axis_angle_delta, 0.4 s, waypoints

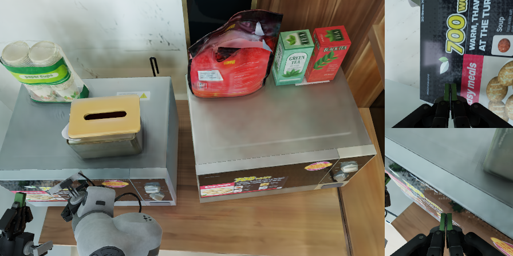R 271 617 243, 24 74 -63, 95 -32 -2, 0. L 164 778 206, 84 30 45, 42 17 -89, 0. Camera 236 157 1122, 37 31 -88, 55 -83 -6

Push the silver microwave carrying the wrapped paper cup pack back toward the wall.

right position: 2.6 1.2 0.1; rotation: -0.17 -0.73 -0.66 3.3; gripper: 0.0
left position: 3.0 1.5 0.3; rotation: -0.61 0.37 -0.70 1.7; gripper: 0.0
